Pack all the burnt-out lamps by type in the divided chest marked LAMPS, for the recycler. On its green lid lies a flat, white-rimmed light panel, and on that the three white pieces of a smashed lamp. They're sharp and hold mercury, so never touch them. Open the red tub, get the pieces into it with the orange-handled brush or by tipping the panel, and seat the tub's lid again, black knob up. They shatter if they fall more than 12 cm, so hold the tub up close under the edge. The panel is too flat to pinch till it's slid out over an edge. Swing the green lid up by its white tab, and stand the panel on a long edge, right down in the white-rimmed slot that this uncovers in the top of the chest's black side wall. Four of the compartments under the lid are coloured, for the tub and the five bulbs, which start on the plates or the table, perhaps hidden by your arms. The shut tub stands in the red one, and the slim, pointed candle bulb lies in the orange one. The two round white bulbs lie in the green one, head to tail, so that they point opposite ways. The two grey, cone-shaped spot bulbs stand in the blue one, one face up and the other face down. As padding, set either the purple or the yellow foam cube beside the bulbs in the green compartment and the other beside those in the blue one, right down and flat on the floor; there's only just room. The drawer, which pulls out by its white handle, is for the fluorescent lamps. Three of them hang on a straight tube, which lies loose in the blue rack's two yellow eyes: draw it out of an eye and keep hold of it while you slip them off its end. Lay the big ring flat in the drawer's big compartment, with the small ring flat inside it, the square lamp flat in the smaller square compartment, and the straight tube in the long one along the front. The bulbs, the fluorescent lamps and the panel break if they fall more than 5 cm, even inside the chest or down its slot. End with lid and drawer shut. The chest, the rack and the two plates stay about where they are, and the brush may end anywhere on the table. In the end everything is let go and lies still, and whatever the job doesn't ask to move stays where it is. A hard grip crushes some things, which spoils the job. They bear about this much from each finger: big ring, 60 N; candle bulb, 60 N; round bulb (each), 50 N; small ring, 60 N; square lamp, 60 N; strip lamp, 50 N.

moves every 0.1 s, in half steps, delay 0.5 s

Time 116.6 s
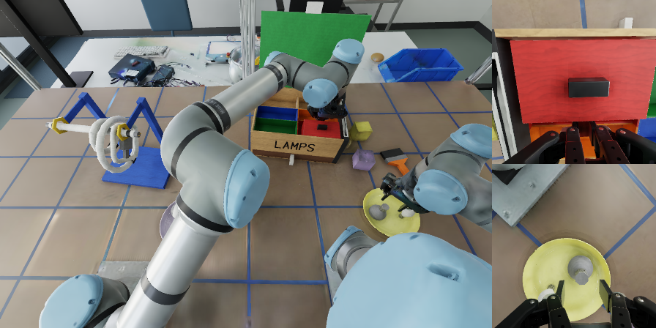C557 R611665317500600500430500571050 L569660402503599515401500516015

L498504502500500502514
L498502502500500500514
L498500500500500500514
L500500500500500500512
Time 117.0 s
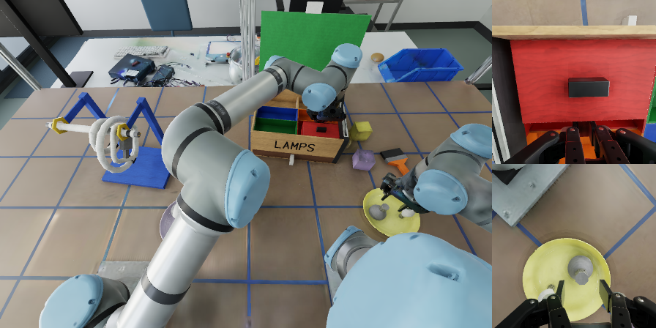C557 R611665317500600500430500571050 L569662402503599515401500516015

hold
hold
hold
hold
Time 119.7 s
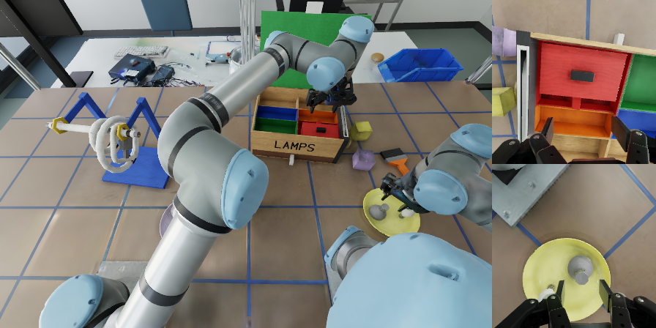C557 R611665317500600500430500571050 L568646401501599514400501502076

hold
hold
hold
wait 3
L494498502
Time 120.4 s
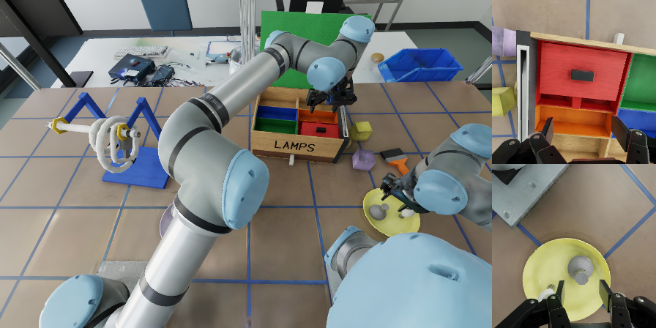C557 R611665317500600500430500571050 L568646401501599514400501502076

L482494504500496498500
L462488511500492498500
L434478517500484498500
L406466522498478498500
L376460522498470498500
L348456521496464498500
L322454515496458496500
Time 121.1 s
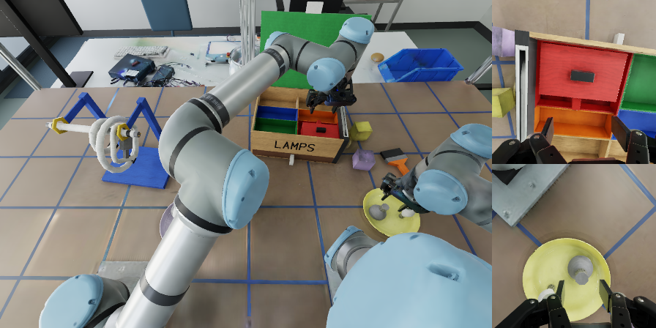C557 R611665317500600500430500571050 L567646401501599514400500502076

L300454505496452496500
L280458492496448496500
L262462474496444496500
L249470454496440496500
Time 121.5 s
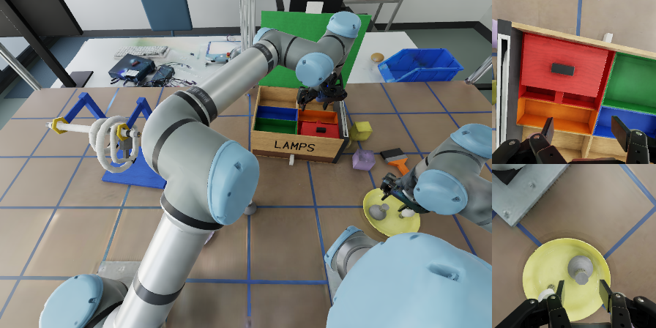C557 R611665317500600500430500571050 L557644404500599513400501494076

L305478457496454496500
L301486439496452496500
L295494420496450496500
L276504396496442496500
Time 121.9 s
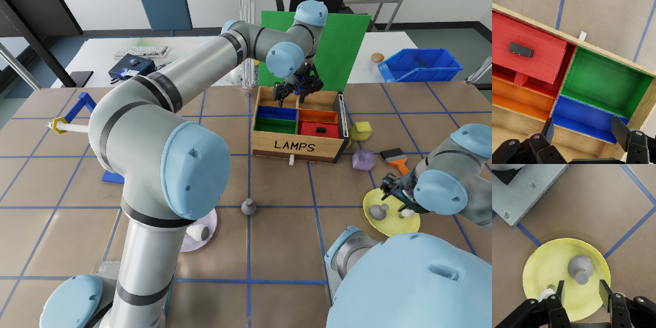C557 R611665317500600500430500571050 L534639405499599511403502475076

L264514368496438496500
L318514391496450496500
L322526373496448496500
L328538357496448496500
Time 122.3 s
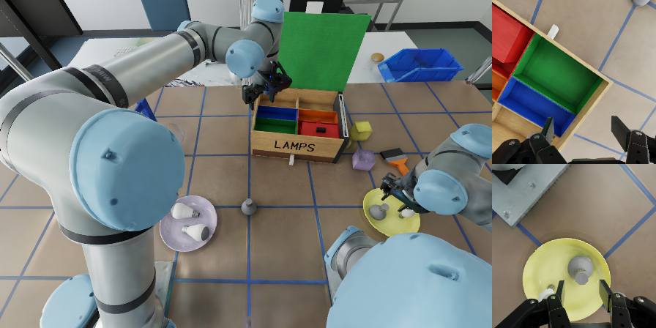C557 R611665317500600500430500571050 L508636400498600509411502455076

L323552333496442496500
L325564313496440496500
L369554350496452498500
L381562346496452498500
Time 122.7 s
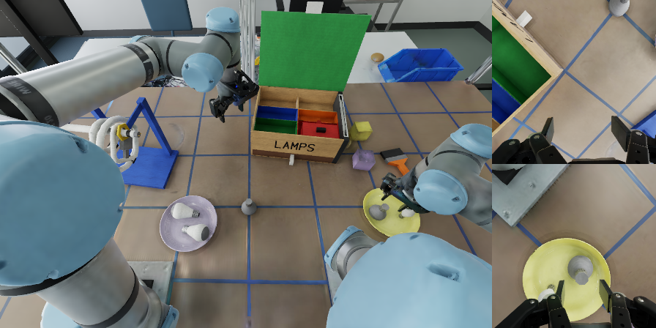C557 R611665317500600500430500571050 L482637387498600506424503435076

L393570342496454498500
L399580330496452498500
L405588324498450496500
L419592327498452496500
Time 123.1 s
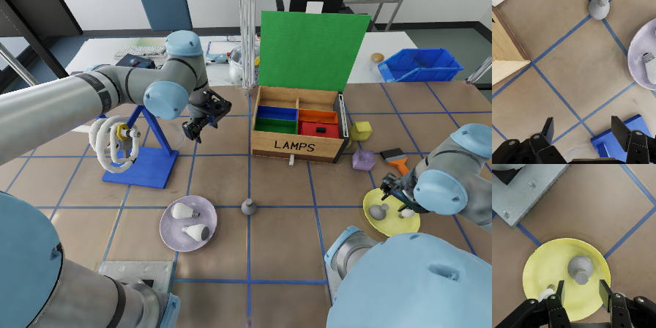C557 R611665317500600500430500571050 L461642369498600504440502420076

L433590339498456496500
L448586357498460498500
L460576379498466498500
L470562402498472498500
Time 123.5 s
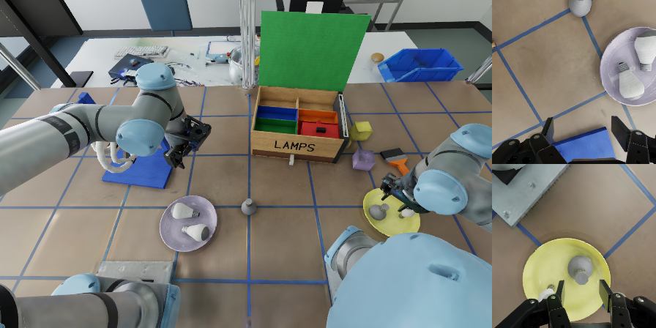C557 R611665317500600500430500571050 L448650350498600502457501410076

L481546430498480500500
L487530454500488500500
L494518474500494500500
L496510486
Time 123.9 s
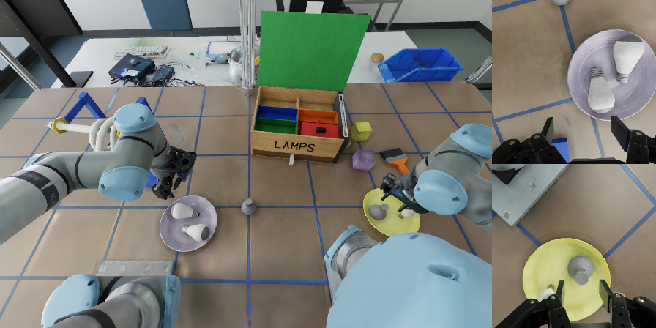C557 R611665317500600500430500571050 L439661330500600501475500403076

L498504494
L498502496
hold
hold
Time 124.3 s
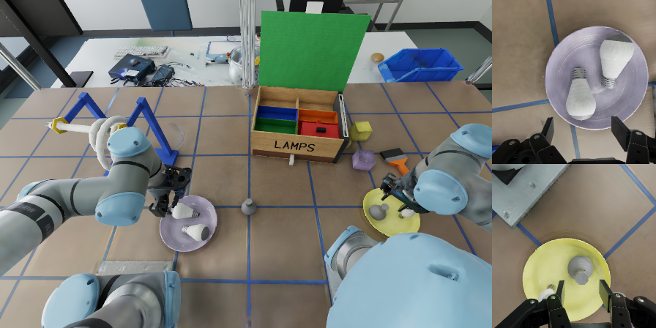C557 R611665317500600500430500571050 L436667321500600500484500401076

hold
hold
hold
hold
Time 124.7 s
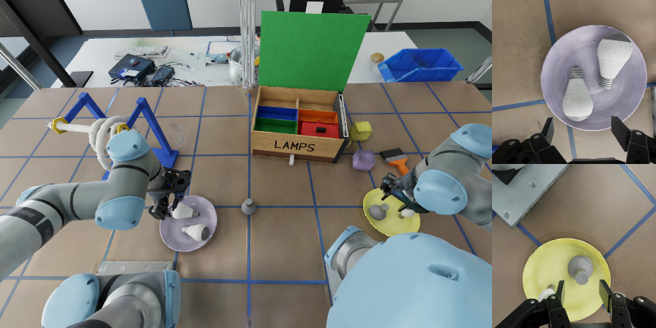C557 R611665317500600500430500571050 L436668320500600500484500401076

hold
L502512502
L502524504
L504536504
L504544504
L504536502
L502538502
L502540500
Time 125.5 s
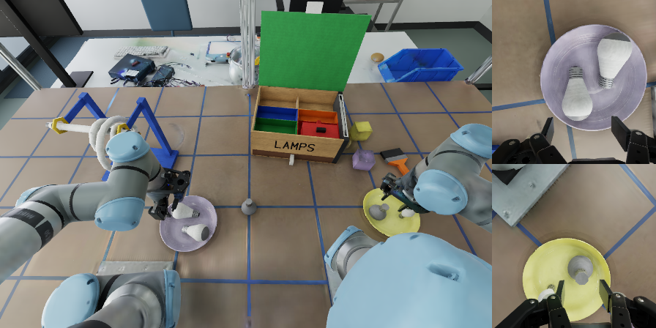C557 R611665317500600500430500571050 L436668320500600500485500401076

L502544500
L502548500
L502540500
L500534500
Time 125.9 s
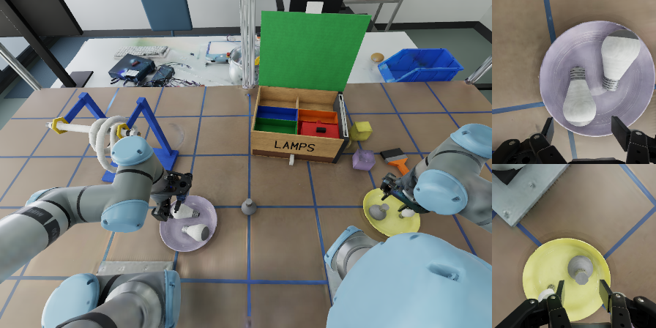C557 R611665317500600500430500571050 L436672320500600500484500401076

L500528498
L500524498
L500520498
L500514500
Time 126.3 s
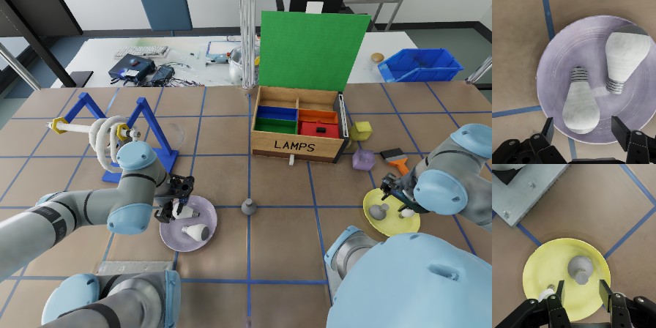C557 R611665317500600500430500571050 L436677320500600500484500401076

L500510500
L500506500500498500460
L500502500500498500460
L500502500500498500460
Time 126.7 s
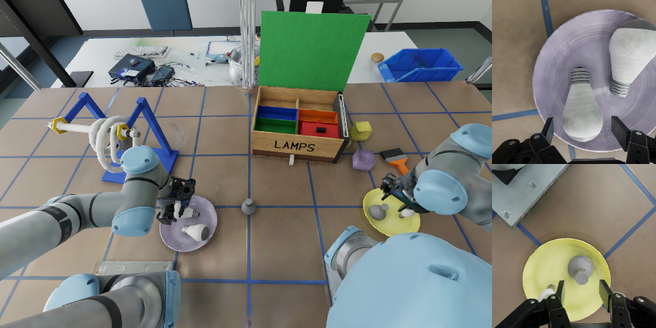C557 R611665317500600500430500571050 L436681320500600500484500401076

hold
L500500500500500500460
L500500498500500500460
L500500498500500500460
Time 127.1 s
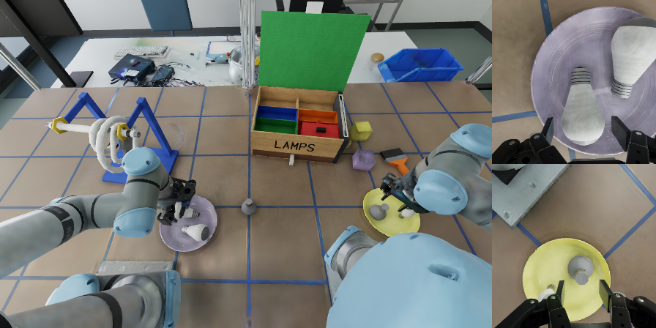C557 R611665317500600500430500571050 L436682320500600500484500401076

L500500498500500500460
hold
hold
hold
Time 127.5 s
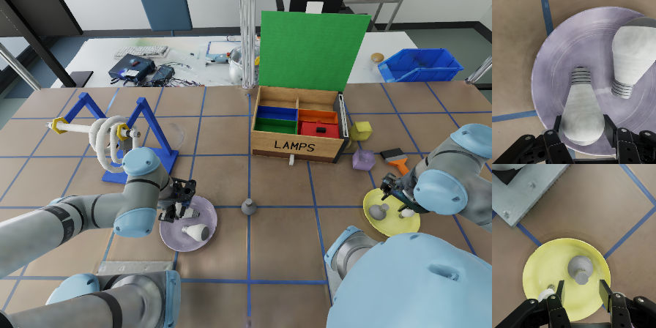C557 R611665317500600500430500571050 L436682320500600500485500401055

hold
L502452500
L502404500498498500490
L514362510494484496490
L528334518492470494490
L526366516492472494490
L522404512494478496490
L512442506496488496490
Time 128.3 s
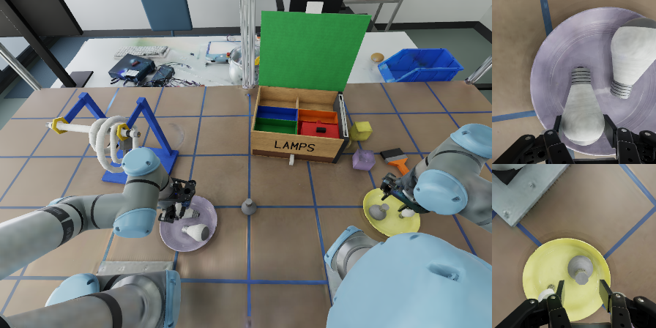C557 R611665317500600500430500571050 L436681320500600500485500401055

L506470502498494498490
L504484502
L502492502
L500496502
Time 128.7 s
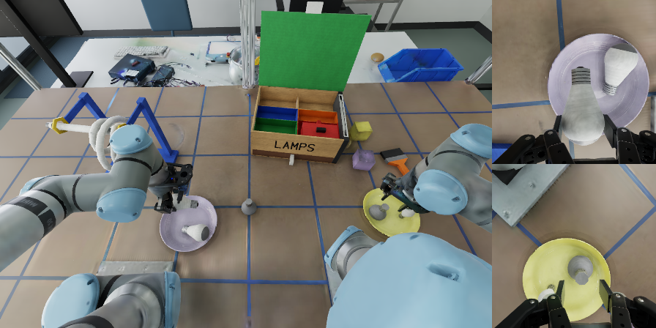C557 R611665317500600500430500571050 L439665322502600497494497400055

hold
hold
hold
hold
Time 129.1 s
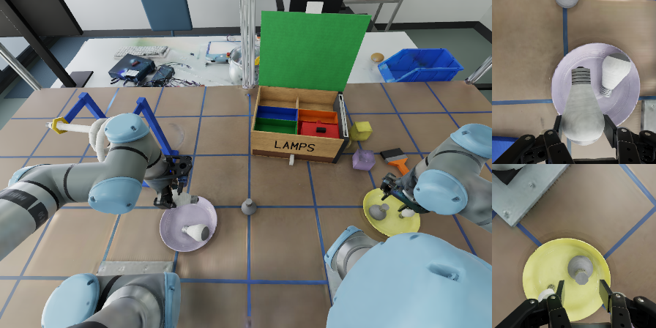C557 R611665317500600500430500571050 L440660322503600496498496400055

L502500502
L506496508500496500490
L512492518502490498490
L523484532502484496490
L533476547502476494490
L543470563502470492490
L553464575502462490490
L566458587502456488490
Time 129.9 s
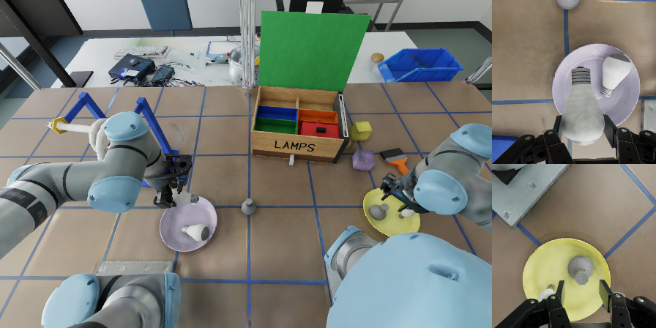C557 R611665317500600500430500571050 L440659323503600496499496400055

L578456599500452486490
L590454606498446484490
L600452614498442482490
L612452618496440480490
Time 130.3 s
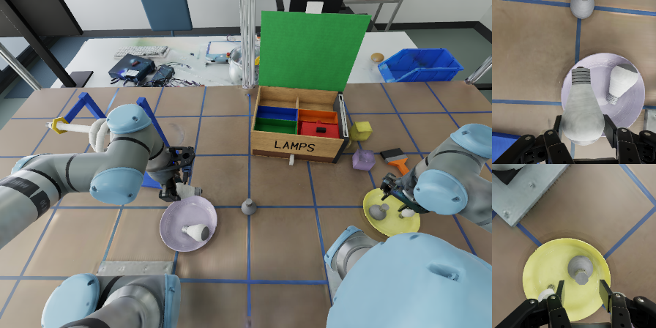C557 R611665317500600500430500571050 L443657328506600497507497400055

L622454622494436480490
L634456624490434478490
L644460622488434478490
L652464619484432476490
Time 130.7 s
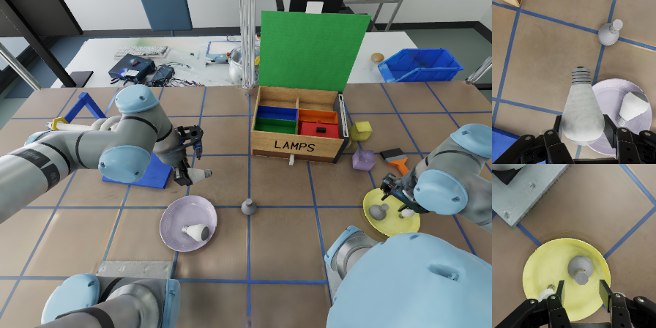C557 R611665317500600500430500571050 L451652337511599499524497403055

L660468615482432476490
L666474609480434476490
L670478603476434476490
L674484593474436476490
